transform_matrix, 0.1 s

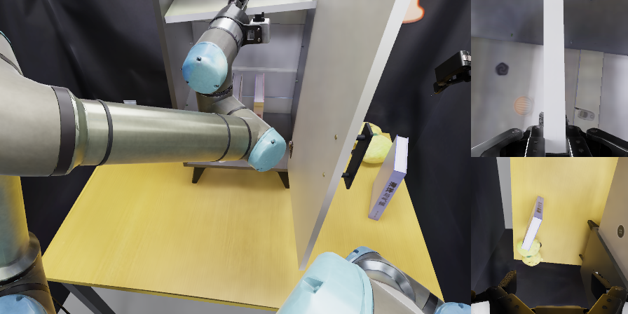R 377 -417 580, 49 -1 -87, 0 100 -1, 87. L 649 -15 636, 97 -25 3, 0 -12 -99, 17. Camera -116 -4 908, 69 1 -73, 2 -100 0
right matrix: -0.874 0.000 0.486 0.377 -0.003 1.000 -0.006 -0.417 -0.486 -0.007 -0.874 0.580; gripper: 0.087
left matrix: -0.247 -0.004 0.969 0.649 -0.962 -0.122 -0.246 -0.015 0.119 -0.993 0.026 0.636; gripper: 0.017

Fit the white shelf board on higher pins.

left matrix: -0.248 -0.003 0.969 0.649 -0.964 -0.096 -0.247 -0.015 0.094 -0.995 0.021 0.630; gripper: 0.000
